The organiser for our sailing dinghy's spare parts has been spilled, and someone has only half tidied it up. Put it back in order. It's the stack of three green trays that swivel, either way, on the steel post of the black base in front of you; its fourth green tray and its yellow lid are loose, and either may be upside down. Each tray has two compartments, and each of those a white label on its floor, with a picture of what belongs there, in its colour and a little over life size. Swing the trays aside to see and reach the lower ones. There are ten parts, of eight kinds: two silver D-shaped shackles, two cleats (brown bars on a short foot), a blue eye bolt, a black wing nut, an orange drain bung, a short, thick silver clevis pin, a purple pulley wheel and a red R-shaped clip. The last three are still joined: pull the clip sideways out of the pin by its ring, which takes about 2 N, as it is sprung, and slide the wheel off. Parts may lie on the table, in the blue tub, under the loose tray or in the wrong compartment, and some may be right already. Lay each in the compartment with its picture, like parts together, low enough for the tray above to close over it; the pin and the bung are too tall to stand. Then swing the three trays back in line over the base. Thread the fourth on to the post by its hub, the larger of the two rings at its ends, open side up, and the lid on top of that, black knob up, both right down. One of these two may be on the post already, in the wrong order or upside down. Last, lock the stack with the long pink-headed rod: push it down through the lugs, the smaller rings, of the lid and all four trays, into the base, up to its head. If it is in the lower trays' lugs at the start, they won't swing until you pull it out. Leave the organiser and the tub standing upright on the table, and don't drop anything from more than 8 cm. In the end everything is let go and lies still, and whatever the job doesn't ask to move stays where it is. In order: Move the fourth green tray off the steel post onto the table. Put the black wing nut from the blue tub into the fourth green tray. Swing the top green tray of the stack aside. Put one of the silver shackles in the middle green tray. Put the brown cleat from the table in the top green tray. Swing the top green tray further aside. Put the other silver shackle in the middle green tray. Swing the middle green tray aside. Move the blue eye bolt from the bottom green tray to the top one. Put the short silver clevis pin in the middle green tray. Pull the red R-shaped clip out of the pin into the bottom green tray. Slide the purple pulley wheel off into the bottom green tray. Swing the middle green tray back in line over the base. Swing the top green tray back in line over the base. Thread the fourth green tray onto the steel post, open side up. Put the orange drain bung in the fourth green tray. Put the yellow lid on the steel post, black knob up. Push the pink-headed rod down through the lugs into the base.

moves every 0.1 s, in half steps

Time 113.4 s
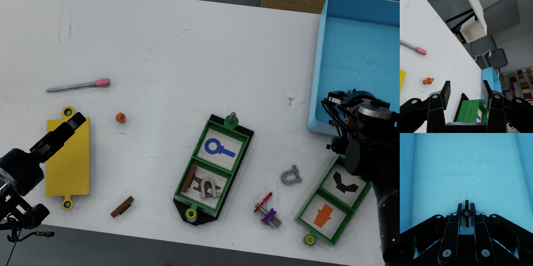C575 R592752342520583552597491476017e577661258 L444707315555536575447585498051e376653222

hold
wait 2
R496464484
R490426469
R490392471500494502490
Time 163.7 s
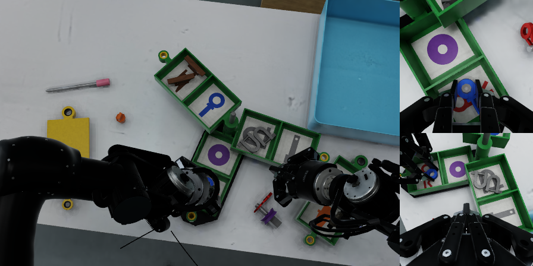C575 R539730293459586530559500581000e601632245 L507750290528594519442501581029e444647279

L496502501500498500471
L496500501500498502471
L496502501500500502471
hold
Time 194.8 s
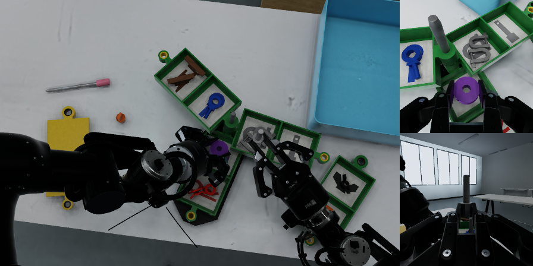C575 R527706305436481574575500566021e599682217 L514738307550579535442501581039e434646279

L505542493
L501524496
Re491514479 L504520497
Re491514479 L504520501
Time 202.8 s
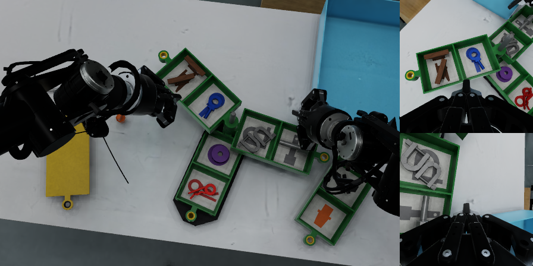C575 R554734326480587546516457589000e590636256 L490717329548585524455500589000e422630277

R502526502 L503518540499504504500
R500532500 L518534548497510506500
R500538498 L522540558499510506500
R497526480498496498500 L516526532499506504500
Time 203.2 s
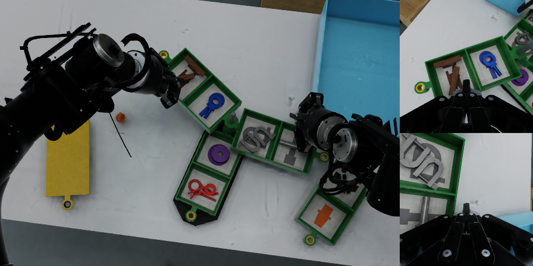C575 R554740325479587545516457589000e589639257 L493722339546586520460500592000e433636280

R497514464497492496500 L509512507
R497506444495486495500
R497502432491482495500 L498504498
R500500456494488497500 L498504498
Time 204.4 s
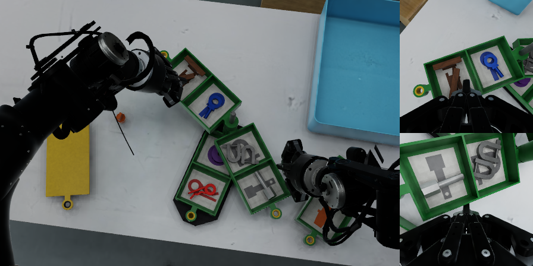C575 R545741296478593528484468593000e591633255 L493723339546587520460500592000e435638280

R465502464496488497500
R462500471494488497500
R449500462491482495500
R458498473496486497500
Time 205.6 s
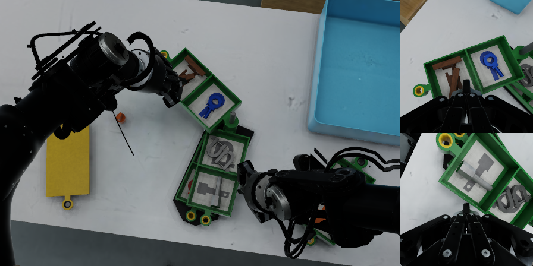C575 R524742284479597515463478590000e577633262 L493723339545587519460500592000e436637280

R486498500
R486500502
R484500502
R490500501e482492504
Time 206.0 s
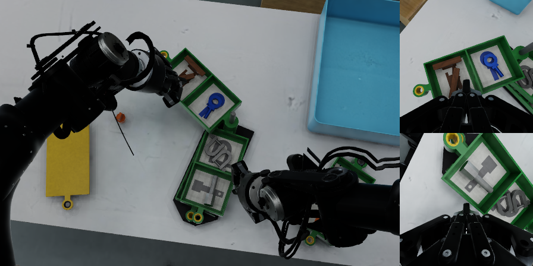C575 R521742284479597515462478590000e575633263 L493723339545587519460500592000e436637280

R490500499e482492504
R488498504
R492498503
R496498503
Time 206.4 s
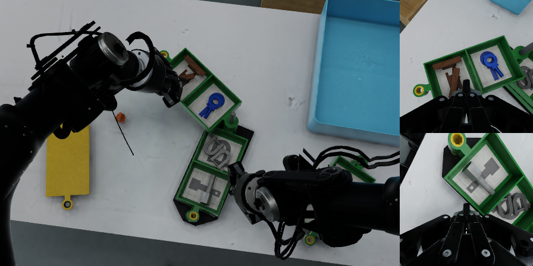C575 R520742284479597515462478590000e573633264 L493723339545587519460500592000e436637280

hold
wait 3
R497500504
R495500505
hold
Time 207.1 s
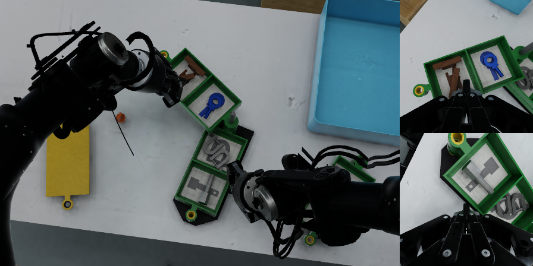C575 R519742284479597515462478590000e573633264 L493723339545587519460500592000e436637280

hold
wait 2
R506496497 L500518500
R511494494 L500536502
R513470494 L499546496
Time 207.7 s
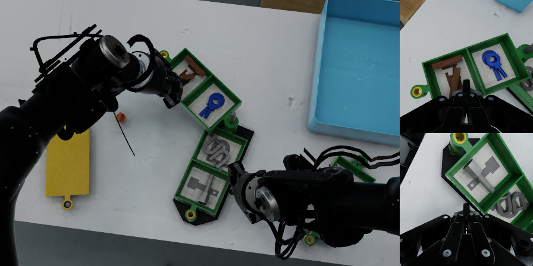C575 R520740284479597515462478590000e574631263 L493727340546587520460500592000e437639280

R512448496 L499542494
R532454500499512504514 L488526483
R558468496499526510507 L478514471498500500500
R572490495498532512507 L473504451494500499500
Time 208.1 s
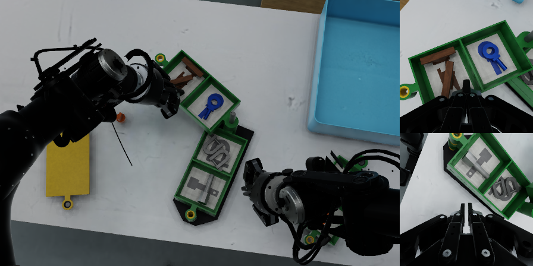C575 R528732283476596517473477594008e583625258 L491731335546587519461501592000e433640280

R574506492496534513500e564498463 L473500437490502497500
R548510494497522506500e535498477 L484498456494502499500
R549510491497522506507 L490498457494500499500
R559512492496528513506 L494498438492502499500
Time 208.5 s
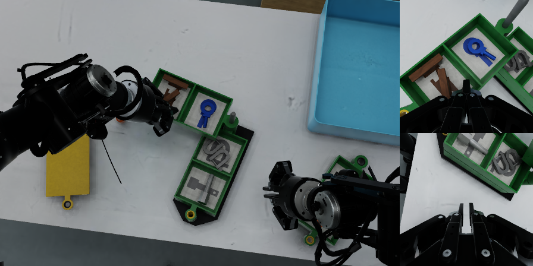C575 R539734282472594520493478597014e593626252 L488731324547587513462506592000e426636279

R549510491495522509500 L494500452494502499500
R550510493497522508507 L502500453494500499500e475496495
R560512494496528513506 L508500440492500499500
R551512491495522507500 L507502449492502499500
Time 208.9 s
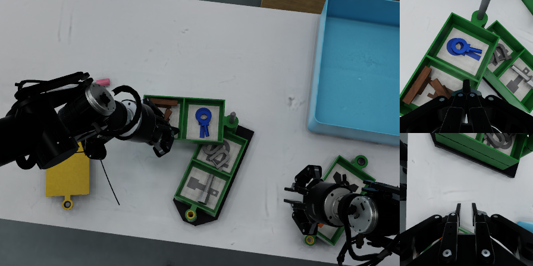C575 R549736281469593522511481597021e601627244 L489731313548587509463511592000e421634278

R550510493495522507506 L512502454494502499500
R557510492494528513506 L521500445492502499500
R552510493495522509500 L518500453492504499500
R550510493495520509500 L525500458494502501500
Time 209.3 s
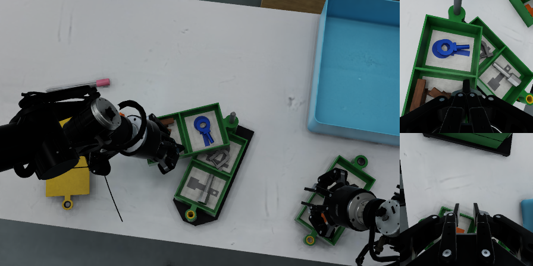C575 R558737280466591524527485595027e607628238 L492731304548587504463516592000e421634277

R559512490494526513500 L538500449494502499500
R551512491495522507500 L532498455494504499500
R551512491495522509500 L533500463494502499500
R557512492494526515500 L547500459492502499500
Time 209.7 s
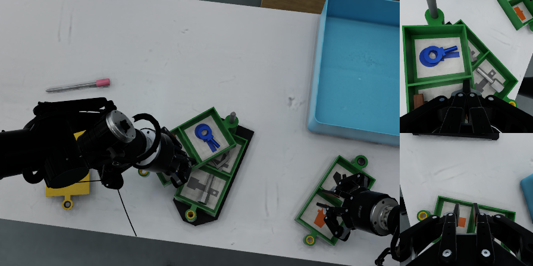C575 R568739279462588527544492590027e610629232 L500731296549587500464520591000e424634278

R552512493495520507500 L538500465494504499500
R543510492495518507500 L535502473494504499500
R541508493493518511500 L537502477494502499500e537498505
R550510493495518509500 L539502477494502499500e541496505
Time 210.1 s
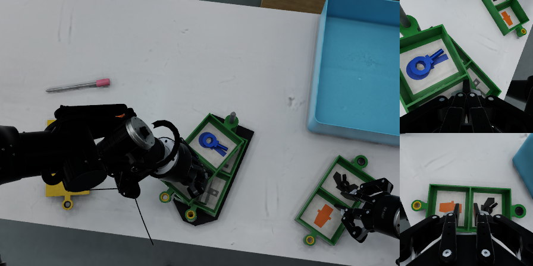C575 R577741278460587529556498583027e612631229 L507731291550586496466524591000e429635279

R533508494497512506500 L526502484
R515506494496506503500 L523502489
R504502497 L521500491
L519500491
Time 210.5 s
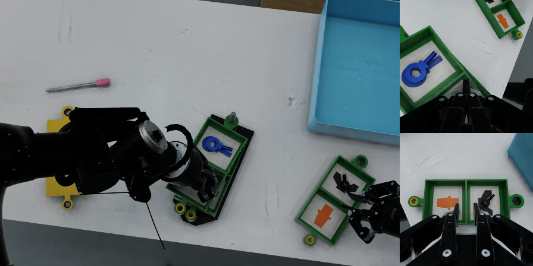C575 R580741278459586529559501581027e612631228 L512731289550587495466525591000e433635280

L515500494
L513500494
L514500496
L516500496e520494499
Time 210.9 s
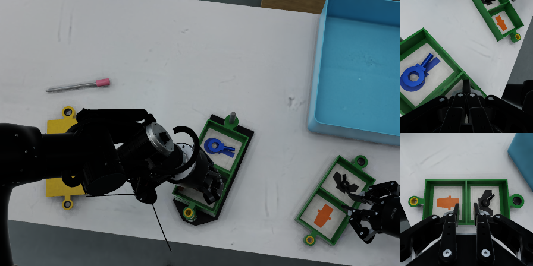C575 R580742278459587529559501581027e612631228 L514731288550586495466525591000e436635280

L516500496e522494499
L510500497
L504500497
hold
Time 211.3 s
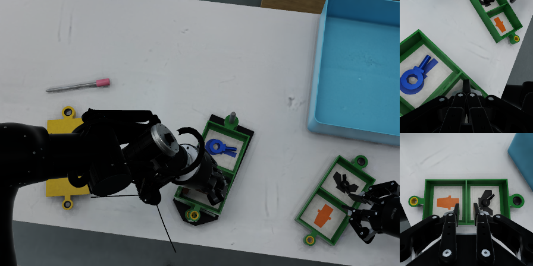C575 R580742278459587529559501581027e612631228 L516731288550587495466525591000e438634280

hold
L496496503
L491494505
L489482506
L490472503
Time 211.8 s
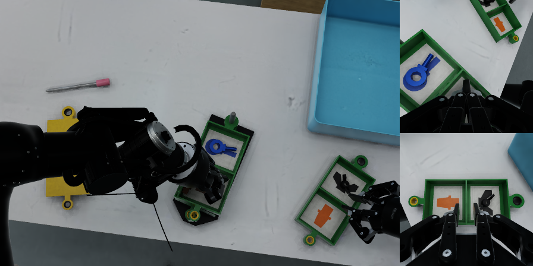C575 R580742278459587529559501581027e612631228 L514729288550587494466525591000e436632279

L495452505
L497440504
L499460504
L499486504e504484497
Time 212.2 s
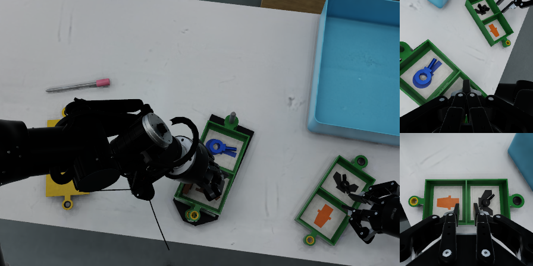C575 R580742278459587529559501581027e612631228 L514720288550586495466525591000e434627279

Le508492499
hold
hold
hold
R498518502
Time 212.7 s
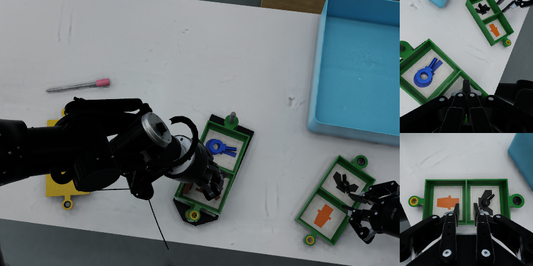C575 R580742278459587529559501581027e612632228 L514720289550587495466525591000e435626278

R496532503
R494530501
R494524501
R496520503
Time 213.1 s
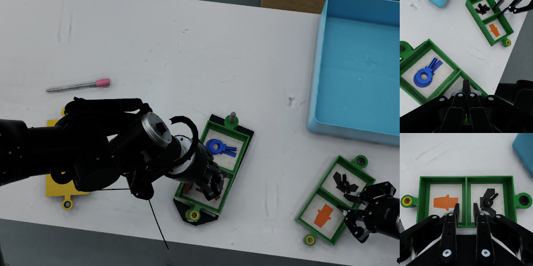C575 R580748278459587529559501581027e611636232 L514720289550587495466525591000e435626278

R496518503
R498510502
R498510502
R498512502
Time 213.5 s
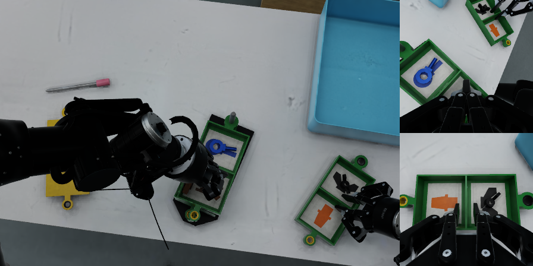C575 R579750278459587529559501581027e610638233 L514720289550587495466525591000e435626278

R496514503
R496514503
R498508502
R498502500502500500474
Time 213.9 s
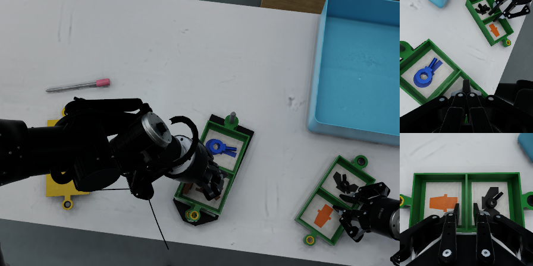C575 R579752279459587529559501581021e610639234 L514720289550587495466525591000e435626278

R498500502502500500474
R498500500500500500486
hold
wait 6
R498470498 L481506509506508503514
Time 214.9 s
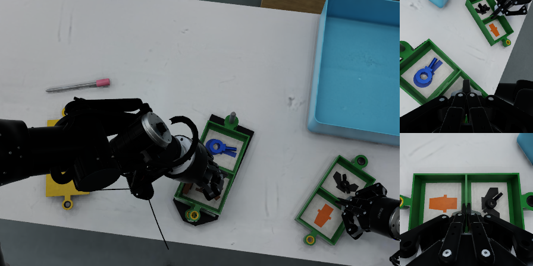C575 R579752279460587529559500581004e610639234 L514720289550587495466525591000e435626278

R496440499 L462510519515516508508
R497432504 L457508524517516508505
R478440501502498500497 L460506521515516508500
R459446495502496500497 L456508522515514508500
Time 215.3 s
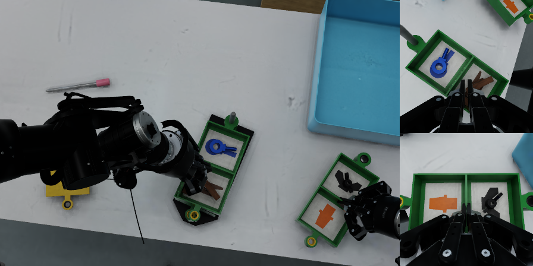C575 R575740277460587528558501581004e612630229 L505723293544590500478511597006e433623278

R449446495 L456508522517516508500
R445450495502496502497 L458510520515516508509e499480494
R439454498502494502497 L460508519513516508509e501482496
R437458498502494502497 L460508521515516510506
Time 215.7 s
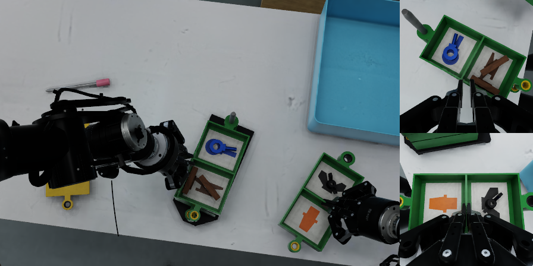C575 R564731276459587527556501583004e612626226 L496725298538592505490499600014e432620277

R458472500 L476504513509510507500
R458474502502496500497 L478504513509510507506
R448468503502496500497 L468508518513514508506
R432460503502492502497 L462510519513516510500
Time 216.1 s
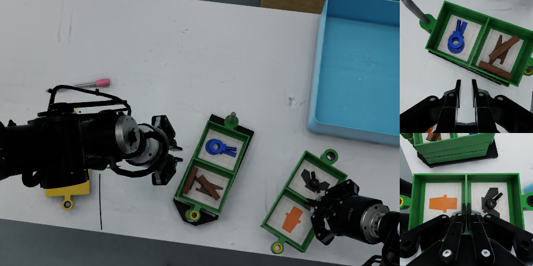C575 R554725276458587526554501584004e611624227 L490726301533594509500490599019e432619276

R458476502 L475504511507510505500
R455478508502494502497 L479504511507510505505
R445474511500494500497 L470508518511514509505
R429466513502492500497e482502535 L466510519513516510500
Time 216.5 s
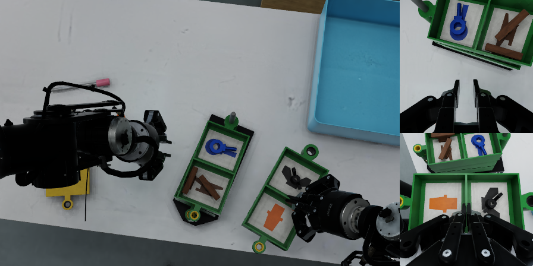C575 R544720277457587524551501586004e609623232 L484728305529595513510483598023e431618276

R455478510e491504521 L479506509507510507500
R455484512500494502497 L481504511507510507506
R446484521 L474506516511516511506
R433476531502494502497 L470510518512518513500
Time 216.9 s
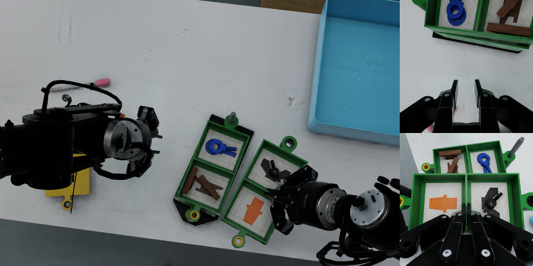C575 R533716280456587522548502588004e604623239 L478729307524596518522477595028e432617276

R456484520502494500497 L483506510507510507500
R459486526502494500497 L483506510507510507506
R448486535502494500497 L478508515510516511506
R437484541502492502497e444484548 L474510516510518513500
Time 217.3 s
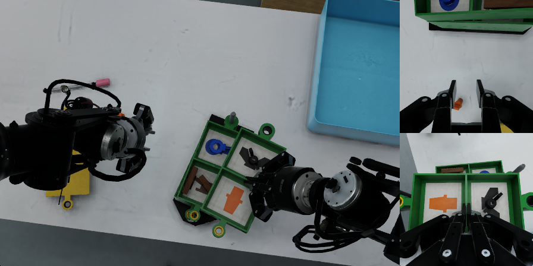C575 R523713285455587521545502589004e597623247 L474731310519596521533474591034e434617276

R459490526e458480532 L485504510507510507500
R462490529502496500497 L485504512507510507506
R451490539502496500497 L480508515508516511506
R440488546502492500497 L478510515510518515500
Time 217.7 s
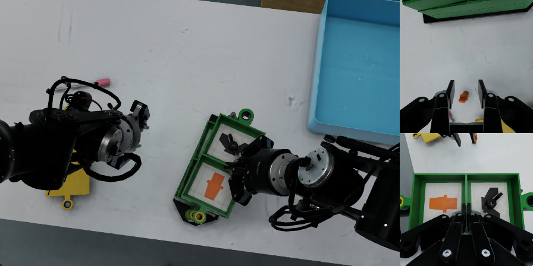C575 R514712292455587520542501591004e589621253 L470732313514596525544471585039e435617276

R462492529 L487506508505510509500
R483496512 L485508512508514511506e504508503
Re486482502 L475512522513524519506e511510505
Re486478500 L472518520511526523505
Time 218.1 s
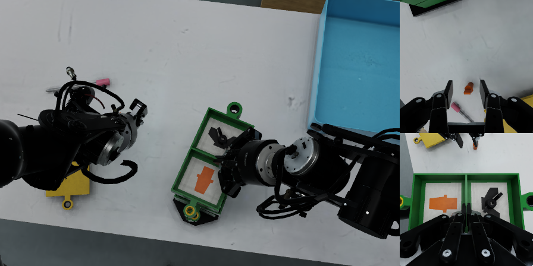C575 R510711294454587519540501592004e584620256 L465734317507595531558471576044e438618276

R501496504 L474516520511526525500
R499496504 L476516519509526525500
L480518519509526525500
L482518518509526525500e519522506
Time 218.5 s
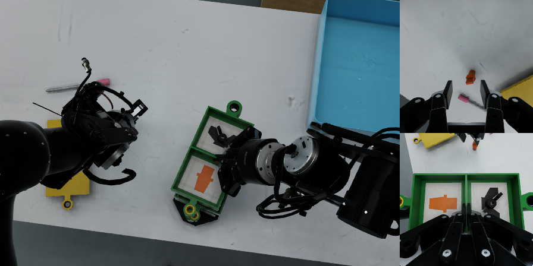C575 R510711295454587519540501592004e583618256 L460737322496592538577479560046e445621277

L484516516507526525500e511524507
Re492486499 L491512507502514514500
Re490484499 L495512507502512512500
L491512511504516516500
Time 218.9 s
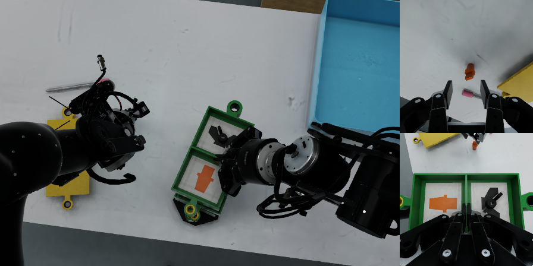C575 R510711295454587519540501592004e582617256 L458739325489590542586487549046e447624277

L493512509504516516500
L494508503501508510500e489516506
L494506503501508510500e483516506
L493508507501510510500
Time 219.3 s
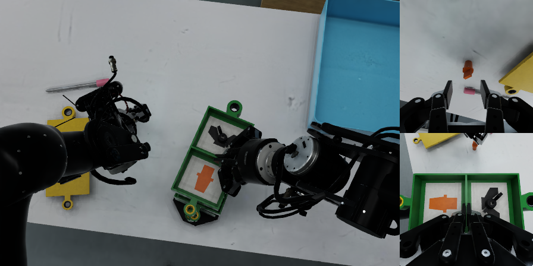C575 R510711295454587519540501592004e582617256 L456740326485588545591494541046e448627278

L493510509502512514500
L493510507502512514500
L498508500501506506500e496512503
L500504498e488508504
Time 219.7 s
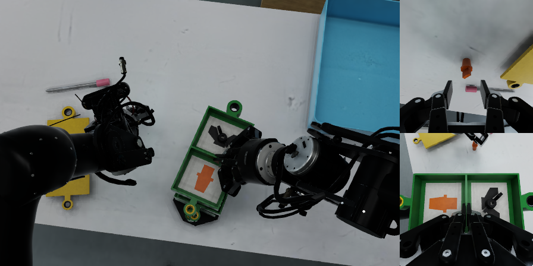C575 R510711295454587519540501592004e581617256 L456741328482586547594500535046e450629278

hold
hold
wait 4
R502510500
R504518499502496500497
